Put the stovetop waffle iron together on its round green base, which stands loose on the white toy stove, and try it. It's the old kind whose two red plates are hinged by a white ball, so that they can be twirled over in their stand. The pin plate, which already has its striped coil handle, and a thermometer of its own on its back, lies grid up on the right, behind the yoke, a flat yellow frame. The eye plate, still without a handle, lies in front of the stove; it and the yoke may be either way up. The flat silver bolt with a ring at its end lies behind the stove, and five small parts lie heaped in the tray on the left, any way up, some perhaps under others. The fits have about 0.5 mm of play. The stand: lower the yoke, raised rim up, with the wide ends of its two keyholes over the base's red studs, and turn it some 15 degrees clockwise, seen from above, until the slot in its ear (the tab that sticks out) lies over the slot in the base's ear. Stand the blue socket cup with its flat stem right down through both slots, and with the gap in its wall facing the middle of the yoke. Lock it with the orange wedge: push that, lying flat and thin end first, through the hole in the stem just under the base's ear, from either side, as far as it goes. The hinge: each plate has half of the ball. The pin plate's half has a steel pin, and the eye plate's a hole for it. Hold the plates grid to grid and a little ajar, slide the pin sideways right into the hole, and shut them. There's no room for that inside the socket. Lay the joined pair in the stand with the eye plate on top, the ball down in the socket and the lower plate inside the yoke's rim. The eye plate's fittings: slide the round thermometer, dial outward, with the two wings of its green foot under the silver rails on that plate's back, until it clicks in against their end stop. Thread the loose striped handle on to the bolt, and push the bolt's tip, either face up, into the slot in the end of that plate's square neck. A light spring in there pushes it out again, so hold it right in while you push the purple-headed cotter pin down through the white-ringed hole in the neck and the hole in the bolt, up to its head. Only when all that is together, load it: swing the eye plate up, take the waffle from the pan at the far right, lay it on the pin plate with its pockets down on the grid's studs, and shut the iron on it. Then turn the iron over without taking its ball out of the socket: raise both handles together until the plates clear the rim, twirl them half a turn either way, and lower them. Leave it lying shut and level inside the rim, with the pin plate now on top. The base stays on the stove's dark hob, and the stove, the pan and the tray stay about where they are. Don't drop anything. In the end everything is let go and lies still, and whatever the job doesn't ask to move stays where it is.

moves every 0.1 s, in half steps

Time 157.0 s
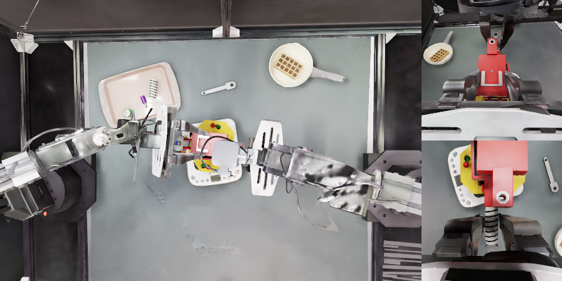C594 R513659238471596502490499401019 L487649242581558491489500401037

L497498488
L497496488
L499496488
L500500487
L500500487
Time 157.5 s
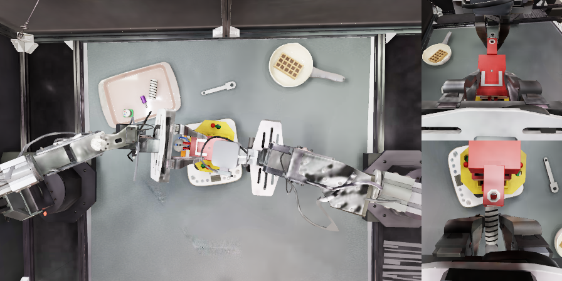C594 R513659238471596502491499400019 L487648240581558491488500401037

L499500488
L499500488
L499498488
L499500493
L502500492
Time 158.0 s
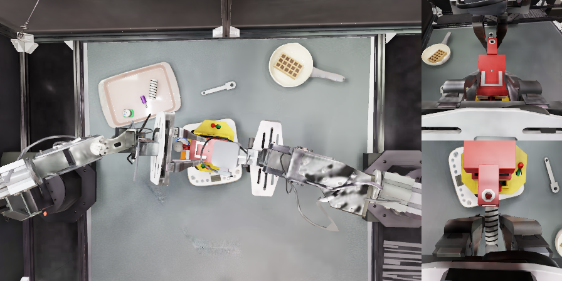C594 R513659238471596502490499400019 L487648239581558491489501401037

L501500494
L501500494
L501500494
L501500494
L501500494
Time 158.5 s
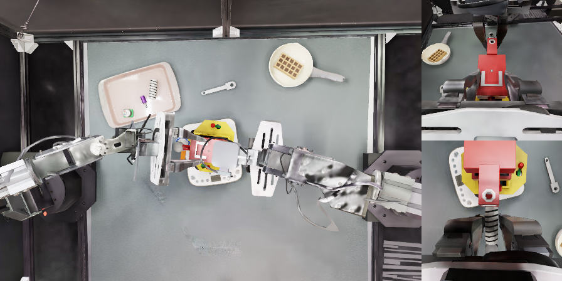C594 R513659238471596502491499400019 L487648239581558491489500401037

L500500496
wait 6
L502504501498500504490
R500500504 L505506504499500506490
L506506505502502510490
R500500504 L506508505504502511490
R500498504 L506508505504502511490
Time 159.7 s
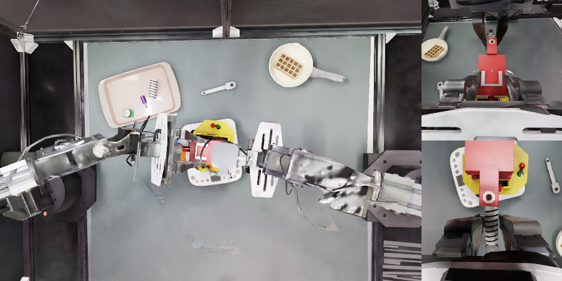C594 R513659237471596502491499400019 L487649238577563490489498401037

L506506507504502511490
R500500504 L506506505503502512490
R500500504 L506508507505502513490
R500500504 L506506505505502513490
R500498504 L506508507505500513490
